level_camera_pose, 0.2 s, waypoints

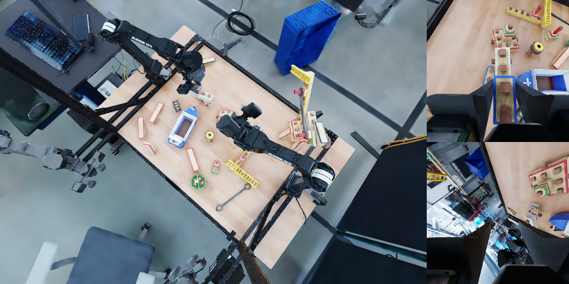R 108 862 358, 5 52 86, -68 64 -35, 49. L -79 971 514, 42 83 -36, -44 -16 -88, 31. Camera 1109, 0 97 24, 100 0 0
R527715339505552586432564465049 L480743379542583464456484412031

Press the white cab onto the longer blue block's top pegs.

L474745381538587468438498422000
